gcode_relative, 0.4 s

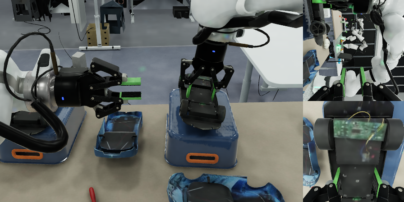R 634 -130 152, 0 14 -99, -11 -99 -13, 62. L 478 46 262, -1 -100 0, 0 0 100, 30. Camera -85 34 571, 86 -3 -52, -4 -100 0

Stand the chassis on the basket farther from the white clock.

T1 G91 G1 X4.5 Y-5.4 Z-10.3 A-5.2 B0.3 C-0.3 S21.5
T2 G91 G1 X0.0 Y0.0 Z0.0 A0.0 B0.0 C0.0 S29.6
